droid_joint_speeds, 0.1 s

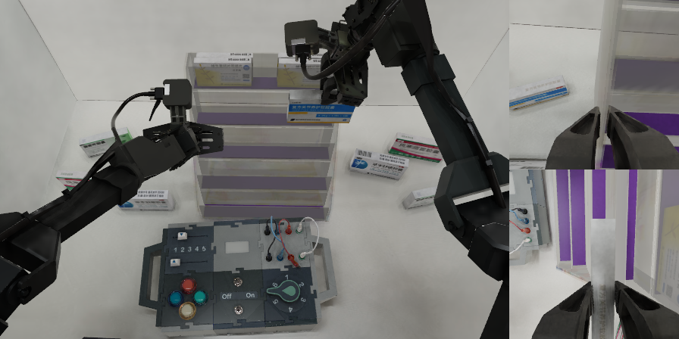R joints 16 26 -38 12 95 -72, 468 -106 342, 3 25 -97, 100 2 4, 17. L joints -24 8 25 46 22 -63, 468 154 209, 69 0 -73, 2 -100 1, 4. Camera 14 7 862, 49 2 -87, 3 -100 0

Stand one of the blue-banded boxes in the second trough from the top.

[0.08, 0.20, -0.41, -0.05, 0.01, 0.03, 0.82, 0.00, 0.00, 0.00, 0.00, 0.00, 0.00, 1.00]
